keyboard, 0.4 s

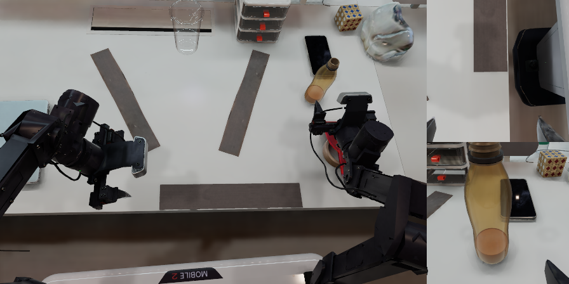R 365 750 456, -8 29 95, 100 1 8, 85. L -131 697 232, 49 87 0, 4 -2 -100, 80. Camera 859, 7 91 41, 100 -7 0

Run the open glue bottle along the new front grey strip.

R> a7 f16 w58
